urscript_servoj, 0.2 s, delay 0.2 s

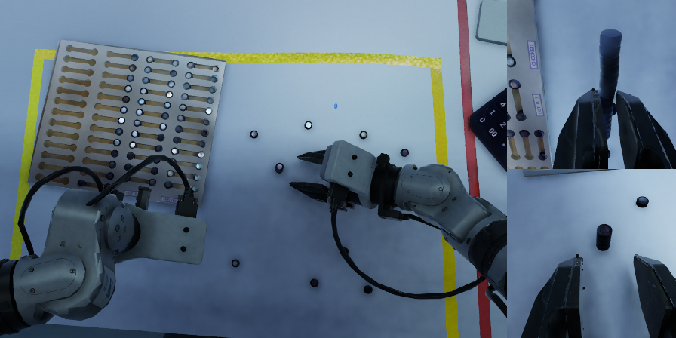R joints -52 -45 86 30 56 -26 32, 280 -44 20, 21 85 -48, 97 -24 0, 32. L joints -48 69 -60 -46 15 70 -76, 184 150 60, -2 -6 -100, -100 9 2, 10. Camera 155 -1 689, 19 3 -98, 3 -100 -3
servoj([-0.9011, -0.7938, 1.4942, 0.5155, 0.9817, -0.4452, 0.5631]) # right
rq_move(154) # right
servoj([-0.8413, 1.2044, -1.0385, -0.8080, 0.2584, 1.2208, -1.3287]) # left
rq_move(223) # left

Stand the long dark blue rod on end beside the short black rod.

servoj([-0.8815, -0.8459, 1.4869, 0.4948, 0.9932, -0.4711, 0.5872]) # right
rq_move(153) # right
servoj([-0.7844, 1.1789, -0.8480, -0.6935, 0.0600, 1.1167, -1.2472]) # left
rq_move(255) # left
